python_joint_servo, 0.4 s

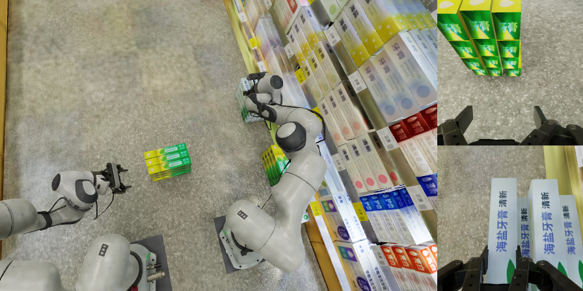R joints 128 -81 -144 -68 -49 156 -7, 736 -555 185, 41 -1 -91, -1 -100 0, 38. L joints 67 67 -31 -133 23 170 110, 390 238 120, 3 -58 -81, -100 -5 0, 88. Camera 101 -24 1317, 28 -21 -94, -26 -96 13
right.servo_j([2.227, -1.417, -2.517, -1.188, -0.848, 2.731, -0.126])
right.gripper.move(0.038)
left.servo_j([1.171, 1.165, -0.543, -2.324, 0.404, 2.961, 1.922])
left.gripper.move(0.088)

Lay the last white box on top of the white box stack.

right.servo_j([2.233, -1.443, -2.524, -1.171, -0.852, 2.744, -0.129])
right.gripper.move(0.054)
left.gripper.move(0.087)
